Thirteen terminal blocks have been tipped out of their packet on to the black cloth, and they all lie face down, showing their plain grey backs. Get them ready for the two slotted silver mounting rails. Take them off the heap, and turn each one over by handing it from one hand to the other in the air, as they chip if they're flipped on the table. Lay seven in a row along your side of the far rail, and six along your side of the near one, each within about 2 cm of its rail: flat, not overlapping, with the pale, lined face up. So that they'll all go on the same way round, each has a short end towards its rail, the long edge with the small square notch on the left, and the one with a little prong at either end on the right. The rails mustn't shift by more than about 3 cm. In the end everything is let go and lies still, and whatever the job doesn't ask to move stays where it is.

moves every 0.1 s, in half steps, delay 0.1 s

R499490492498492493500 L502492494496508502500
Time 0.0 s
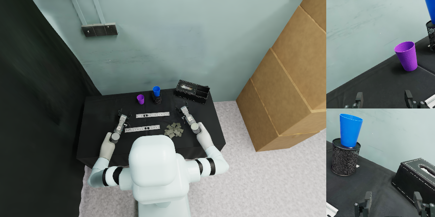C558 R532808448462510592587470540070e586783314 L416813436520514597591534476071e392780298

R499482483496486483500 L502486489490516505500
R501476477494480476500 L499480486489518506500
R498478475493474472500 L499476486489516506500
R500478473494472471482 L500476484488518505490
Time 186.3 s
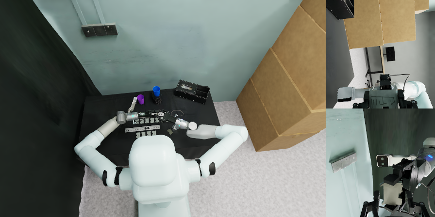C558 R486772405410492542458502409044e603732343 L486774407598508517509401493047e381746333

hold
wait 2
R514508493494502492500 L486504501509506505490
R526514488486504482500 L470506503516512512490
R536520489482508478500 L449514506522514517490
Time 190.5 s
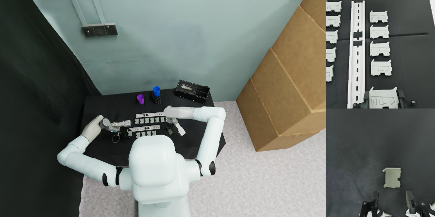C558 R509821396498600501420499440046e572716365 L428823388557582505510499400047e368732319

R499522499 L507510501
R499540499 L514522502
R497550495496500499500 L518536500
R497546495 L517544499
R498538496 L511538496
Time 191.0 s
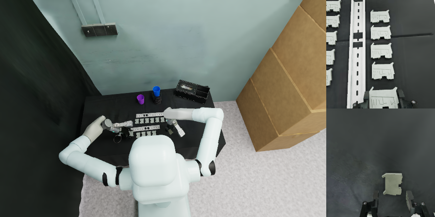C558 R509828396498600500420499440046e570720366 L431828389557582506510500400047e369734321

R500530497 L504530496
R499520499e486502504 L499522499
R499516499e486498504 L499518499
R500508503 L500512500
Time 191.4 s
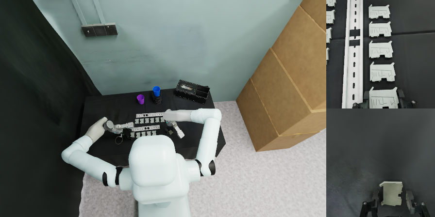C558 R509834396498600499420498440046e568723367 L432833389557582506510500400047e371736322

R500502503 L501508499
R499500501500500500477 L501504499500500497514
R500500500500500500477 L500504497500500497507
R500500500500500500484
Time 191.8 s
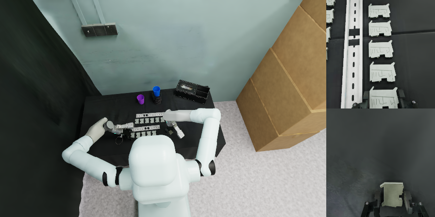C558 R509834396499600499420498440035e567722367 L432834389557582506510500400052e371737323

R500500500500500500494
R500500500500500500494
R500500500500500500494
R500484500500500500504 L501484501
R499468501 L503468503
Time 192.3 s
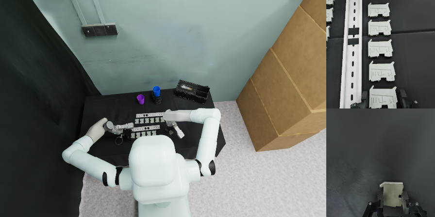C558 R509834396499600499420498440030e568722367 L432834389557582505510499400054e371737323

R496454504506496508500 L510448506494494495500
R493450505514494518500 L516440509485490490500
R493448505521494524500 L519438512479486484506
R492446503523492528500 L521440513476482482506
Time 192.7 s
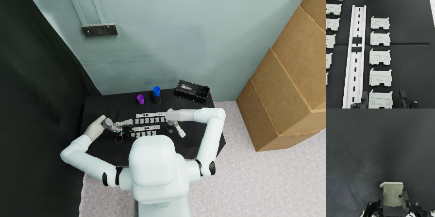C558 R508826396491599505422497437030e574718364 L434825389562579502515490402054e370735322

R490446502522492530500 L522444514475482480505
R492446503522494530500 L525446514475484480500
R489446504525492530500 L526446515475482480500
R489448504525492530500 L528446517475482480500
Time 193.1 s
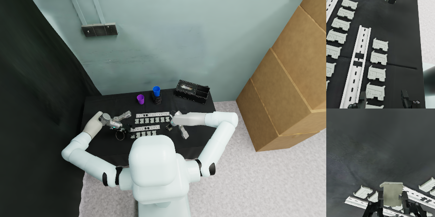C558 R506816397471593520427492432030e589717356 L439814391572569496525469408059e371734325

R489448501523492528500 L528448517475482480500
R489448504523492528500 L531448517473482479500
R489448504522492530500 L532448515473482479500
R490452502522494530500 L532450515475484480500
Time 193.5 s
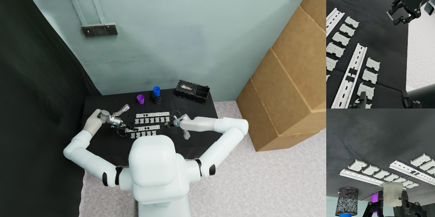C558 R503806398450580533434490425030e600718346 L445803393583556494530447420059e373735327

R489452504523494528500 L532452512475484480500
R487456502523492528500 L533452514473482479500
R487456502523492528500 L533456514472482480500
R490458502522494527500 L535456512473484482500
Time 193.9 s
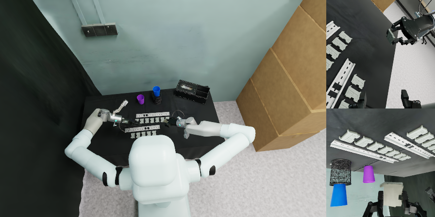C558 R500795400433561542441491420030e607721337 L452793396591542496530429437059e374736328

R487458502520494529500 L538456512475484480500
R485460502520492529500 L540456512473482479500
R485462505522492527500 L540460512472482480500
R485462508523492526500 L542460510473484479500
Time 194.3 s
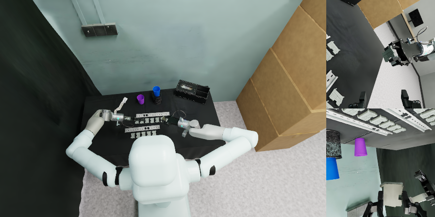C558 R496785400420538546448492415030e610724333 L459783399596528501526414457059e374738328

R482464508522492527500e498526506 L545460510473484479500
R479464508522492527500e491528513 L546464508472484480500
R478474507519494524500 L540470506478488483500
R481482507514494518500 L534480504485492487500
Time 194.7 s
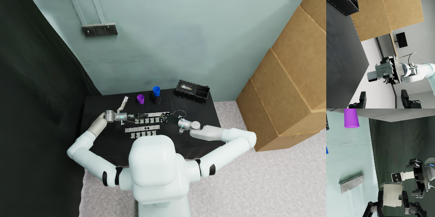C558 R492776402412514546454497411030e609728334 L467776402598515510517404477059e375740328

R483488507511496512500 L527486503487492491500
R488488505509498511500 L521488503488494492500
R492492503505498507500 L514492502494496495500
R490496505505498507500 L514496502494496495500
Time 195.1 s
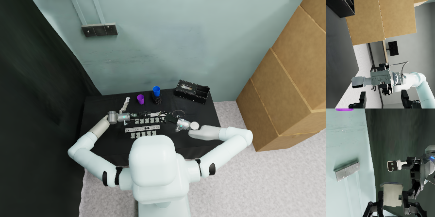C558 R489773403410503544456499410030e607730338 L472773403599510513512402487059e375741328

R489492506506498508500 L516496500493496493500
R486496507507498507500 L517498499493496493500
R486494507509498508500 L516498500493496493500
R488494505506498508500 L514498499493496496500
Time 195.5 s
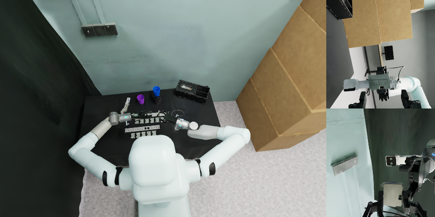C558 R487772404410495542458501409030e605732340 L475772404598506517507401492059e375742328

R495498503 L510500498
R497500503 L504500498e501510496
Le501510496
hold
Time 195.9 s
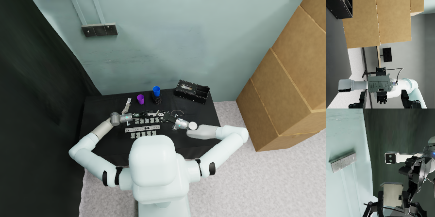C558 R486772404409493542458502409030e603733342 L476772404598505518506400495059e376743327

hold
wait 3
L510504504
L517508507499500504500
L526508507
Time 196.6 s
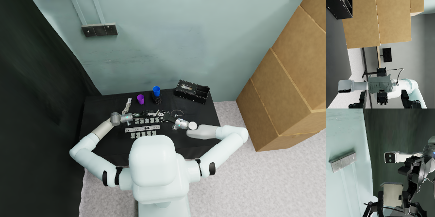C558 R486772404409492542458502409030e603733342 L477772405598506518507400495059e376744328

L526504510499500504500
L525506508
L516502506e512518505
L513502503e510520501
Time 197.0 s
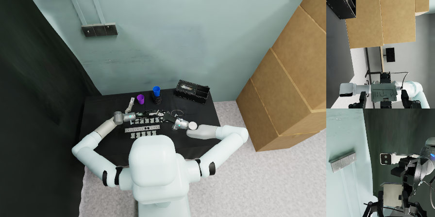C558 R486772404409492542458502409030e603733342 L482774406598509518510401496059e378745331

L514500502
L516502500
L514500502
L513500501
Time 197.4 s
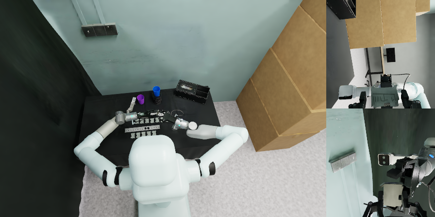C558 R486772404409492542458502409030e603733342 L485774407598509518510401496059e380748331

L509500502e508518499
L504500501e508520497
L503500500499500499478
L501500499499500499478
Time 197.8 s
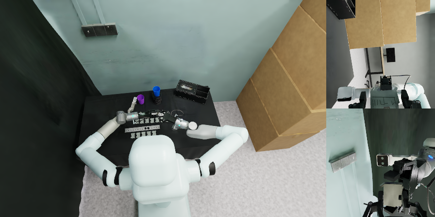C558 R486772404409492542458502409030e603733342 L486774407598509518510401496057e381750331

L500500500500500500484
L500502500500500500491
L500502500500500500491
L500502500500500500491
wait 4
R500498500500500500518
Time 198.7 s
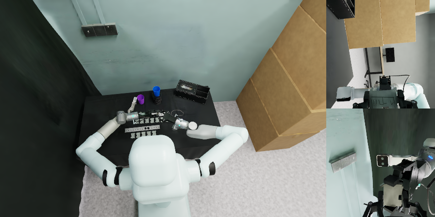C558 R486772405409492542458502409030e603733342 L486774407598508518509401496047e381750331

R500498500500500500518
R500500500500500500513
hold
hold
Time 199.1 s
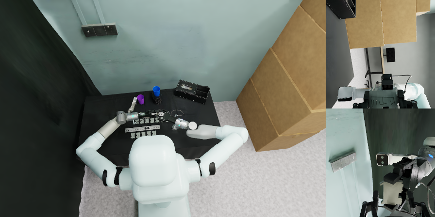C558 R486771404409492542458502409046e603733342 L486774407598509518510401496047e381750331

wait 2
R511502496499500499500 L485502502509502505490
R522504493497502497500 L469504505519504509490
R528504495496502496500 L445512505528502514490
R528502495496502496500 L433520500534504516490
